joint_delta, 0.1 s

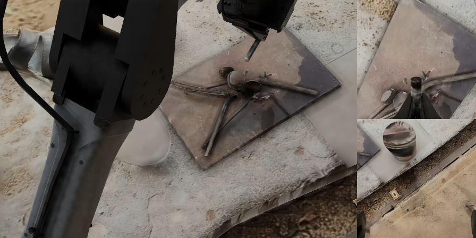R joints -14 78 97 -84 -5 -12, 274 -276 395, 44 -1 -90, -2 -100 1, 98. L joints -22 142 122 -60 2 -2, 477 21 110, 14 -9 -99, -35 -94 4, 8. Camera -1 -3 701, 45 19 -87, 17 -98 -13

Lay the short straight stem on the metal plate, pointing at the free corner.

L500551515532481469492
